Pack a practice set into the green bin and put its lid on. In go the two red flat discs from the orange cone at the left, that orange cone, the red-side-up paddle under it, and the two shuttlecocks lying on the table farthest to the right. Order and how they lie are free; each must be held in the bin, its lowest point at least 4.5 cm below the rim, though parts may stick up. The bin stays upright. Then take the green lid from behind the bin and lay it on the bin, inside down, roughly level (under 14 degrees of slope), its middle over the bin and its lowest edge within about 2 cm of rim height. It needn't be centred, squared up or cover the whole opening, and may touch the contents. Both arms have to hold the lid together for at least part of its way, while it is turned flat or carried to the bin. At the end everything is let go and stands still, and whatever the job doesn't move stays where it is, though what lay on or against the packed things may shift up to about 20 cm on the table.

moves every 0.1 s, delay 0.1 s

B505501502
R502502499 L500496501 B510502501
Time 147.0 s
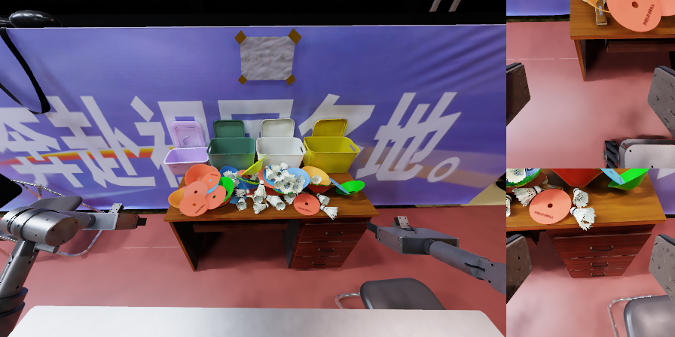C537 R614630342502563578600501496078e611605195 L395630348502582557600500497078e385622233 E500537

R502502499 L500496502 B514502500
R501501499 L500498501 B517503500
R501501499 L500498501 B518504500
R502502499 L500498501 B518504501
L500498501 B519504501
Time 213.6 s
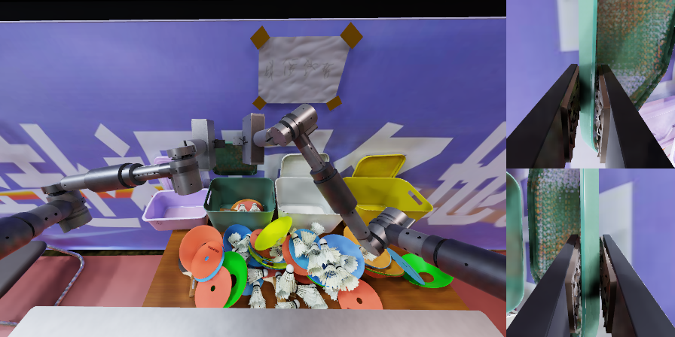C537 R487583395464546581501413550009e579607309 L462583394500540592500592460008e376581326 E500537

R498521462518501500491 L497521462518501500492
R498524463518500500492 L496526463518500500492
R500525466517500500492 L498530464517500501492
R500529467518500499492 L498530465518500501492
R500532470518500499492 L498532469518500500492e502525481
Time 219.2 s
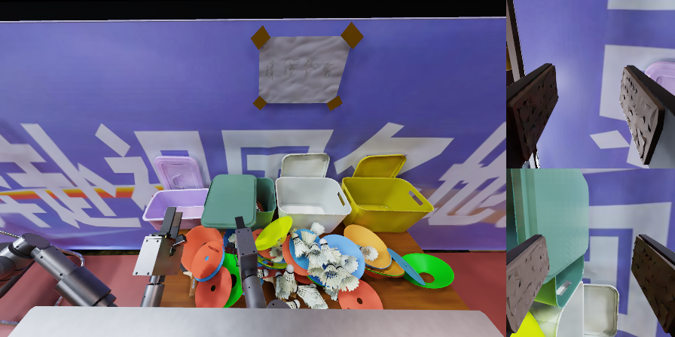C537 R487630338476516596500401516054e594633254 L439609337501464593501593536040e362603301 E500537

hold
hold
hold
hold
hold
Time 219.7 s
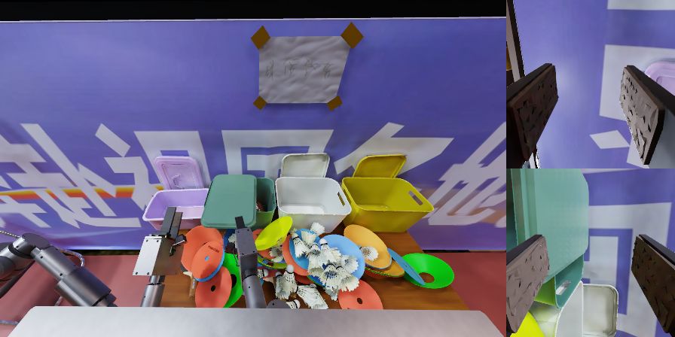C537 R487630338476516596499401516054e594633254 L439609337501464593501593536040e362603301 E500537

hold
hold
hold
hold
hold
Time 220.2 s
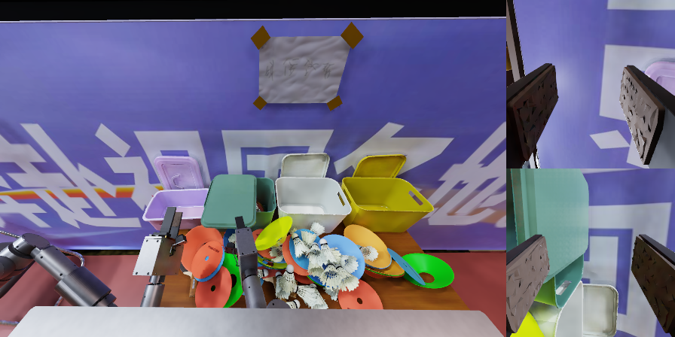C537 R487630338476516596499401516054e594633254 L439609337501464593501593536040e362603301 E500537

hold
hold
hold
hold
hold
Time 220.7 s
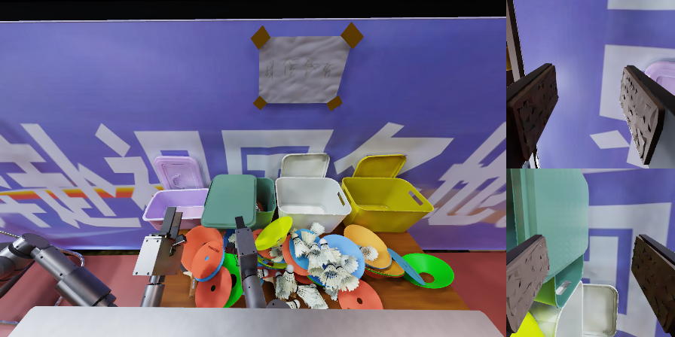C537 R487630338476516596499401516054e594633254 L439609337501464593501593536040e362603301 E500537

done
